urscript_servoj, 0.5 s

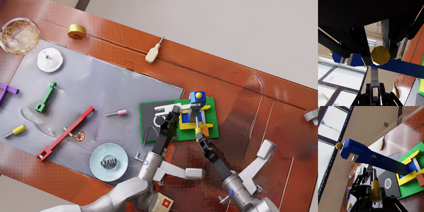R joints -18 7 4 -110 52 51 19, 394 -70 145, 60 76 -25, 21 -45 -87, 16. L joints 3 6 50 -78 57 35 41, 447 20 130, 99 -6 12, 11 -24 -96, 17. Camera 149 -37 1093, 29 11 -95, 35 -94 0
servoj([-0.3090, 0.1246, 0.0649, -1.9194, 0.9124, 0.8852, 0.3390]) # right
rq_move(199) # right
servoj([0.0450, 0.1068, 0.8676, -1.3659, 0.9985, 0.6169, 0.7134]) # left
rq_move(193) # left

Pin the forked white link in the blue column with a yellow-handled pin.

servoj([-0.2739, 0.1434, 0.0340, -1.8963, 0.9581, 0.8668, 0.2931]) # right
rq_move(252) # right
servoj([0.0450, 0.1084, 0.8678, -1.3647, 0.9964, 0.6156, 0.7145]) # left
rq_move(250) # left
